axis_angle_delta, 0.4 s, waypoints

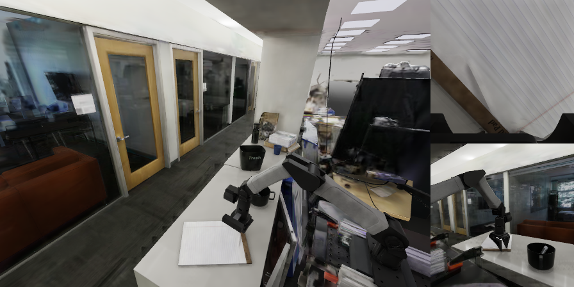R 482 -8 18, 6 14 -99, 100 -5 6, 46. Camera 265 596 728, 49 -78 -39, -84 -54 2

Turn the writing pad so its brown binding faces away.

position: -2.6 2.8 -2.1; rotation: 0.02 0.21 -0.98 22.3; gripper: 4.4
